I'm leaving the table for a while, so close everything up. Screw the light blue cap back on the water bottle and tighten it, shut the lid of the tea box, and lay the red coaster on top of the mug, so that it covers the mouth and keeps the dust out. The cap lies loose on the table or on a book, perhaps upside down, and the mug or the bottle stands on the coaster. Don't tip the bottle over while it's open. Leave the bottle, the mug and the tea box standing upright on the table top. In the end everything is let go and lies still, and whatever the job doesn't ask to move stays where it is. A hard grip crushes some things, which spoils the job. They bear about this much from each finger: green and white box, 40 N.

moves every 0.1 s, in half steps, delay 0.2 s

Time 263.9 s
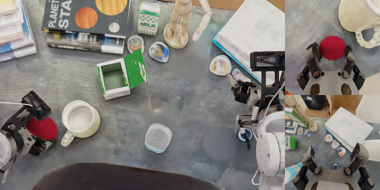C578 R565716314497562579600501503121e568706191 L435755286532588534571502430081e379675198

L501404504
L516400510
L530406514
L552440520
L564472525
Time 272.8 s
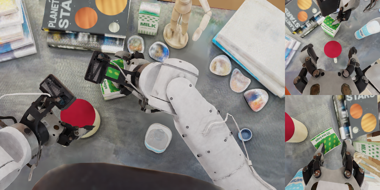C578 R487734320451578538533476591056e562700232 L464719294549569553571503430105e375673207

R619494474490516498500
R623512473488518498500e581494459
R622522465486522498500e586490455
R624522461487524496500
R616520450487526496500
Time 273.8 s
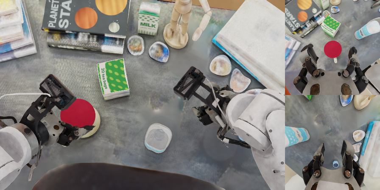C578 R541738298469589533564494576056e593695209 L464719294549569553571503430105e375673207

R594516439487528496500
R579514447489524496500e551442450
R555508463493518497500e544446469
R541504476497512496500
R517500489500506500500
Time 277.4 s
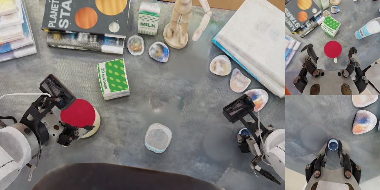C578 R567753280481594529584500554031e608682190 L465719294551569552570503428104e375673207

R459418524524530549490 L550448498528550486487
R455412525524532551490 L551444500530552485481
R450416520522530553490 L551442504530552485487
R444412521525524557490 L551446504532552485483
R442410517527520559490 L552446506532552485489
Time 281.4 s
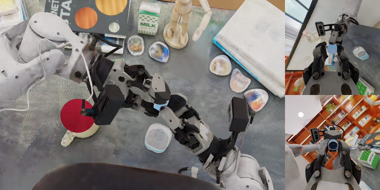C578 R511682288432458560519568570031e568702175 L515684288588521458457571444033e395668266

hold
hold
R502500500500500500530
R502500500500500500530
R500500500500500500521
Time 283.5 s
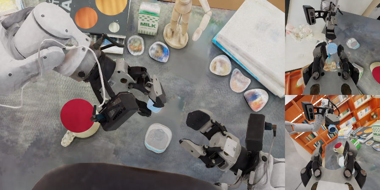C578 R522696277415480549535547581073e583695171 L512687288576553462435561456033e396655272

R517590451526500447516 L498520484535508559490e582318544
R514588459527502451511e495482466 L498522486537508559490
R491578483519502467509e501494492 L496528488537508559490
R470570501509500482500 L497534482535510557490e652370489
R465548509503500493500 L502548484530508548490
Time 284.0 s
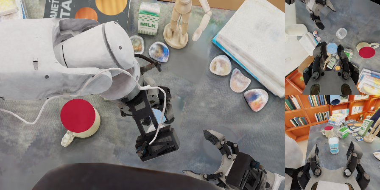C578 R527718268413507549550504587096e589688164 L512693283535591481408530473033e413617283

R472528514e519506530 L502558486524506539490
R485512510e536492527 L502552486514502524490
R493508497 L504540487508502513490e573474475
R498504498 L501520496505500505490e541476480
Re511496506 L498504502
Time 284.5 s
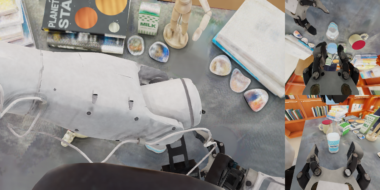C578 R522727270414510550550498586098e591688169 L512706278502600498402502481033e443600280

Re511496506 L501500504
hold
hold
hold
hold
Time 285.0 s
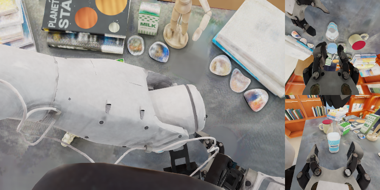C578 R521728270414510550550498587098e593688170 L512707278500600500402500481033e448597277

R489510508500496500500 L500506500500478500490
R478522515500492500500 L500512500500456500490
R463532526500490500500e505524558 L499516506502432502490
R454536531500488500500e502528568 L501520506502412502490
R457526525500490500500 L499518508502420502490
R463514522 L497516507502432502490
R472508514 L499512504502452502490e494518515
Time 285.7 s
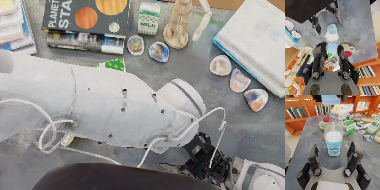C578 R514735274410510543543499590098e593693180 L513711277501600499428500430033e453594274

R479504509e507500521 L500508500500468502490e489522518
R491502505502500500460e515494516 L505504493496484499490
R498504498500498498460
R500502500500500498460
R500500500500500500473
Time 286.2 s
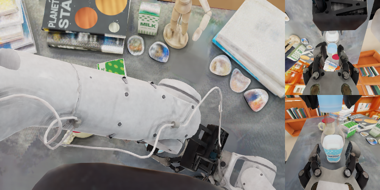C578 R509736277410510543543499590076e591695185 L512714278500600500455500411033e454596275

R500500498500500500476
R500500500500500500476
R500500500500500500476
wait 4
R500502498 L500504500
L498508500
L498514500
R500502500 L498520502
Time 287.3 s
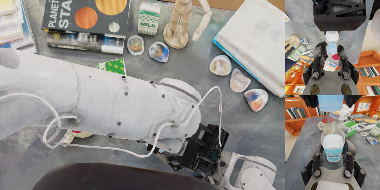C578 R509736277410510543543499590064e592695185 L512714278500600500455500411033e454596275

R500504500e516492510 L498520500
Re518492511 L500518500
R502504498 L500514500e496518511
L500510500e492516511
L500506500500522498490
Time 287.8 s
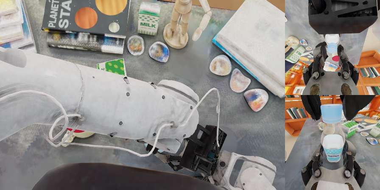C578 R509736277410509543543499590064e593694186 L512717278500600500455500411033e455599276

L500508500502546500490
L498510498500570500490
L498510498500590500490e483528519
Re511494508 L496508499500594500490e474538526
Re513492508 L498506498498594500490
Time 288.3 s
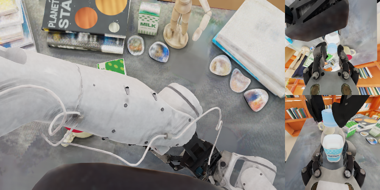C578 R509736277410509543543499590064e594694186 L512719278500600500421501438033e453602278

L498506498500594500490
L498504498500596500490
L498504498500604500490
L496504501500614502490e540446470
L494504501501614504490e554430457
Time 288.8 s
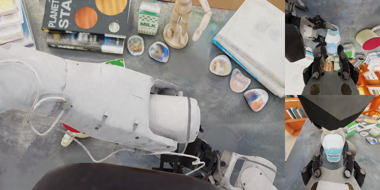C578 R509736277410509543543499590064e595693187 L513719277501600500401501514033e448609283

R496500501 L486504502503608506490e549442460
R494500499 L488502504503570506490
R494500499 L492502501503538504490
R496500499 L496504501502518502490
R496500499 L498504500
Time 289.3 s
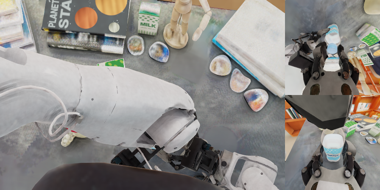C578 R509736278410510543543499590063e595693187 L513719277501600499437501578033e454600277

R496500499 L498502498
L498502498
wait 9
R498500498500500500538 L498502500500500500525
R498500498500500500538 L498502500500500500525
R498498500500500502529 L498502498498500500518
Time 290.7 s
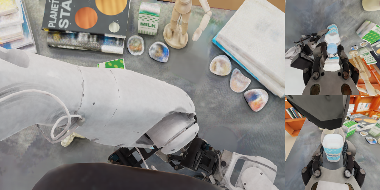C578 R509737277410510543543498590067e595693188 L513720277500600500441500581036e455599277

R503494506500502502509
R503496504
R503496504
R503498504
R525492490 L500480500
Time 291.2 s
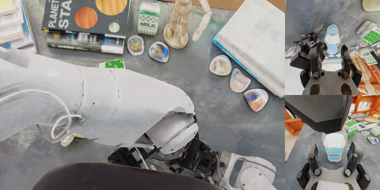C578 R509737277410510542543499590099e596692187 L513720277500600500441500581056e455599276

R549486478 L500458500
R568486469 L504438501
R573482465 L504432501
R558488471 L505446503
R539494480 L502460502
R519496489 L502480500
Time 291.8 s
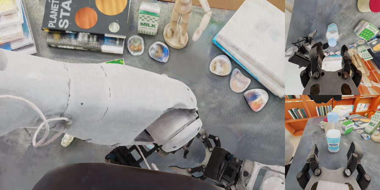C578 R522733271410509543543499590099e603685183 L512709277500600499441500581056e452593274

R508498497 L502492500
L502496500
L502496500
hold
hold
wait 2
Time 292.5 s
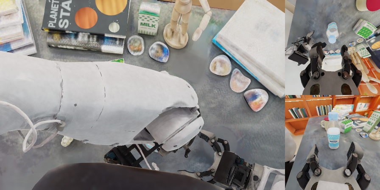C578 R526732269410510543543499590099e606681182 L512705277500600500441500581056e450590273

hold
hold
hold
hold
hold
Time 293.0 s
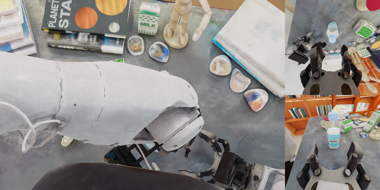C578 R526732269410510543543499590099e606681182 L513705277500600500441500581056e450590273

hold
hold
hold
hold
hold
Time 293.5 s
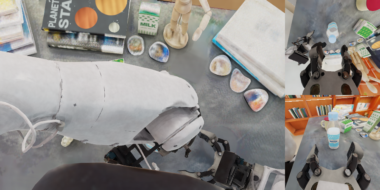C578 R526732269410510543543499590099e606681182 L513705277500600500441500581056e450590273

hold
hold
hold
hold
hold
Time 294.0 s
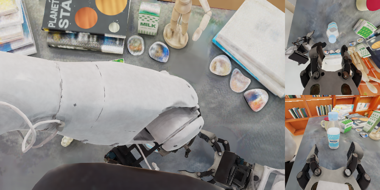C578 R526732269410510543543499590099e606681182 L513705277500600500441500581056e450590273

done
